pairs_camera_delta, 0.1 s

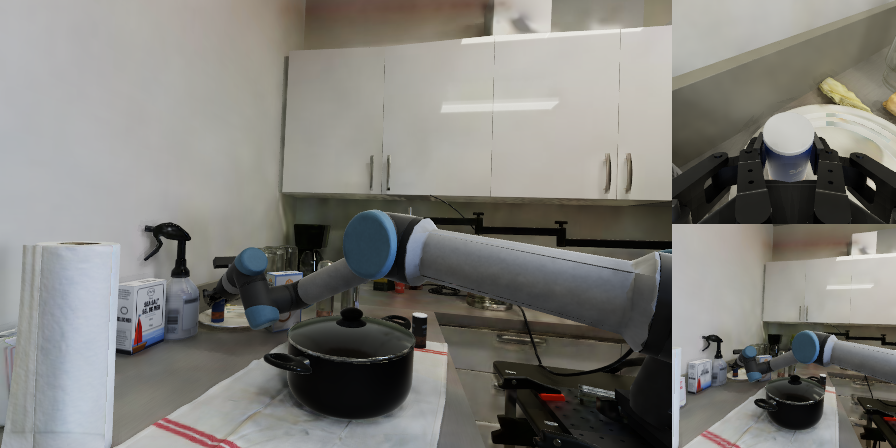R -365 240 1011, -54 51 67, 79 3 61, 35. Camera 320, 4 -100 0

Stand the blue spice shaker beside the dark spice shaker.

position x=+1 y=-17 z=+0 grip=-35
